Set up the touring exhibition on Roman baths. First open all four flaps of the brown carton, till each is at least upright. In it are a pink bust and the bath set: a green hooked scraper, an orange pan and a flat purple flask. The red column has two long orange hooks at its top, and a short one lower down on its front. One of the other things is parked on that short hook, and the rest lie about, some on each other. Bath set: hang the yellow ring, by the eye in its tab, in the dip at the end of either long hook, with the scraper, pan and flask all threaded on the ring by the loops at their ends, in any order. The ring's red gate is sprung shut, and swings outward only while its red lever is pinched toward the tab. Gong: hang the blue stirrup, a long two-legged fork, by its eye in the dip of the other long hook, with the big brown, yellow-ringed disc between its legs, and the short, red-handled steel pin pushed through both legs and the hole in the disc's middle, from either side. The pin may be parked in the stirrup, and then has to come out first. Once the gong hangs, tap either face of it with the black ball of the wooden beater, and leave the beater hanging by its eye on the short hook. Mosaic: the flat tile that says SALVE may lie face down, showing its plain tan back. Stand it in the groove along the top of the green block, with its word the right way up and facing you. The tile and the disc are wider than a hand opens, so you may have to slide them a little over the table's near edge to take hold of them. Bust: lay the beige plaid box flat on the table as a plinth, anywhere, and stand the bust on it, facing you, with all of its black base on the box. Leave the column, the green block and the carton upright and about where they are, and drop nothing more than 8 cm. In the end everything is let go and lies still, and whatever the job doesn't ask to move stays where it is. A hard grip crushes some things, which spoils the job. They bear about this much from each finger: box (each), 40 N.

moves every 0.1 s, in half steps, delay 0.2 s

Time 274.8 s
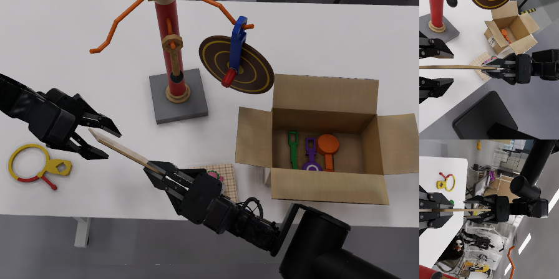C566 R473669305415498552550471581005e587646229 L456667315561579491450530419029e387613244

hold
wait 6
R500500500499500502527
R500500500499500502527
R499502497498500499520
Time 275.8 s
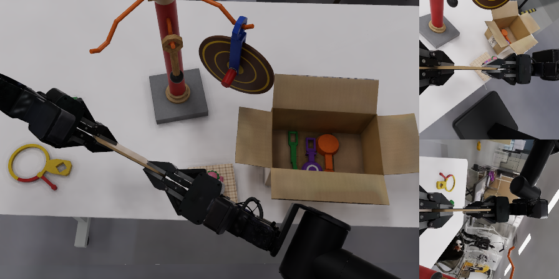C566 R473668305415497552551471581010e587646229 L456667315561579492450530419005e387613244

R499504497498500499505
hold
R501504498
R501504498
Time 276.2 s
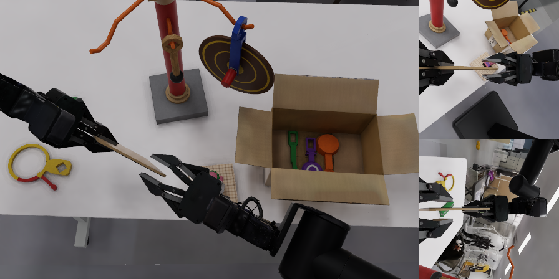C566 R473668305415497552551472581030e587645229 L456667315561579492450530419005e387613244

R526502484
R551502467
R541504475
R541502479498502499500
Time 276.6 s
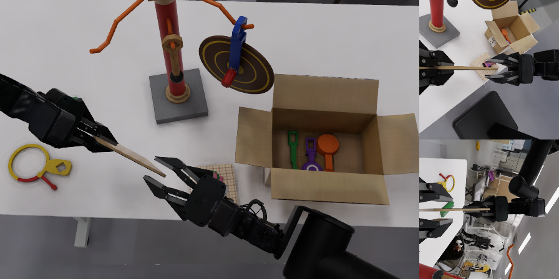C566 R476668303415498552551472582030e590645228 L456667315561579492450530419005e387613244

R553498476496504499500
R563506490486514495500 L472496512499494509496
R555508504477520494500 L444494522498486518496
R530498501485512497500 L458492520501490513496
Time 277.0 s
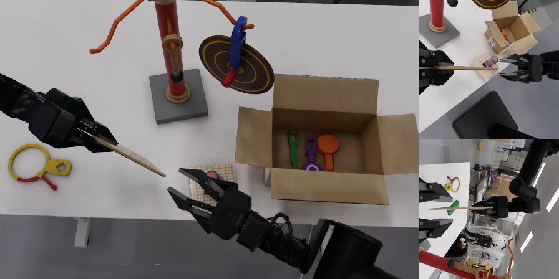C566 R487670299416501555553474581030e599642223 L455667315560580492450529418005e387613244

R533500505483514496500 L458492520501490513496
R544506513474522492500 L443492524500486517496
R532500507485514494500 L459492518501490513496
R530496506485512497500e515492481 L462492517499492512496
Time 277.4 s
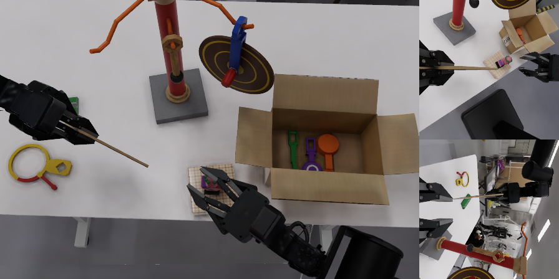C566 R495671300424513564562484577030e605639218 L445666319551586496455523414005e385610244

R544506513475520495500e519490479 L447494524498488518496
R556502517472526491500 L437494532500482522496
R555500516474524492500 L443496531500484522496
R552500516474524492500 L449500526498484521496
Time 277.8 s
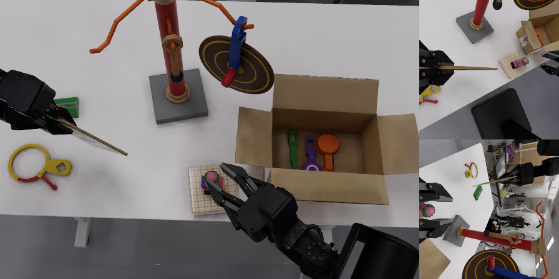C566 R504673303435528570572493569030e610636215 L435665324541591499460517410005e384607244

R554502517472524491500 L454502529498484521496
R554498517473524494500 L456504528500484522496
R555496523474524492500 L459506528501484520496
R555498523475524490500 L463508526498484521496
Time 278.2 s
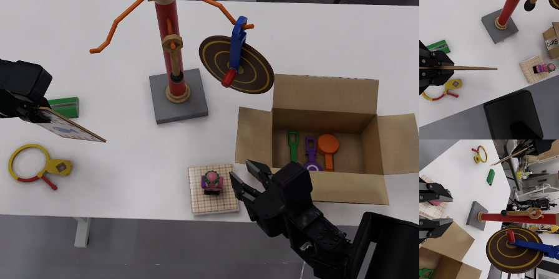C566 R517675305452550572584504554030e613633216 L423666330524597502470510405005e385606247

R554496524475524490500 L465510527498484521496
R553498522474524492500 L471508529499484519496
R555498526474524492500e481512521 L472510530498484521496
R555500526474526492500e477512523 L479510531498484521496
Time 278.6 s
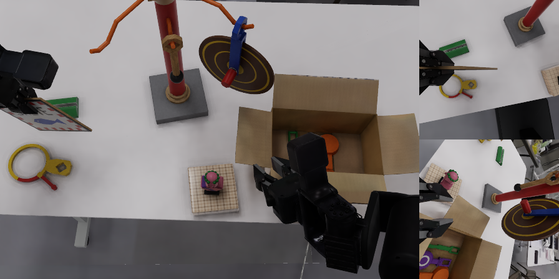C566 R527677308466566567592507539030e612633219 L416668335510599503479505402005e387607250

R555498526474526492500 L482510534498484521496
R556500524474524492500 L485512536500484522496
R557500527474526492500 L488512538500484522496
R556504524474526492500 L496512541498484521496
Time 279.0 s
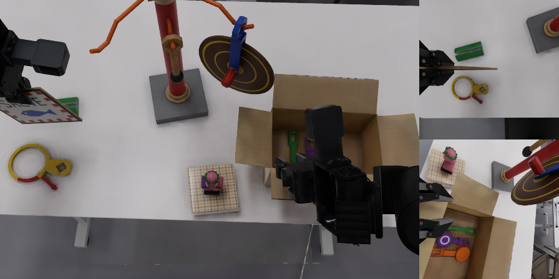C566 R538678311482581556598507520030e609634225 L412670341494600502490502401005e393610257

R555504523474524492500 L500512543498484521496
R550512522475522490505 L504512544499484519496
R544518525478520493505 L504514544499484519496e560490553
R527540521486512495500 L504516537499486516496e557488548
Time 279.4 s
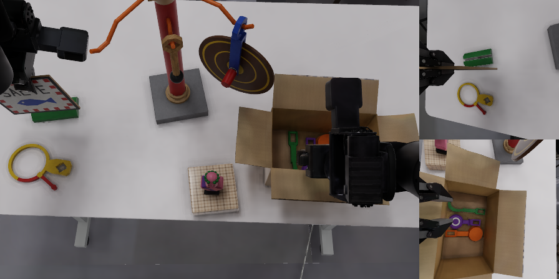C566 R550680314496592540600504501031e606633232 L411673350479598500501500400005e403612266

R518550520492506497500e496490519 L501514530500490514496
R508542510494504498500e500490514 L498512521500494510496
R509532511 L499512512499496504496
R502530508 L497510508499496504496
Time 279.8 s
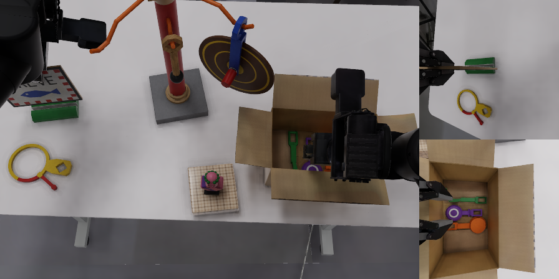C566 R555688318502595531600501492034e604632237 L412677356469595497509500400005e413611274

R498528506 L498508506
R499522504 L498508503
R499518504 L496506502
R498516503 L499506502
